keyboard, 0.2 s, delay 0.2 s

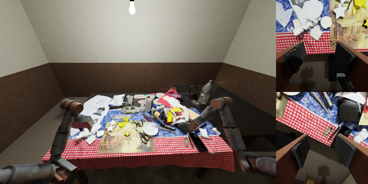R 402 586 458, -11 98 18, 86 0 51, 45. L -377 587 456, 0 98 22, 100 0 -1, 53. Base. Head 0 30. Camera 799, 0 50 86, 100 -1 0

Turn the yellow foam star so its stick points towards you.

R> x1 L> x2 B 9 3 0.0
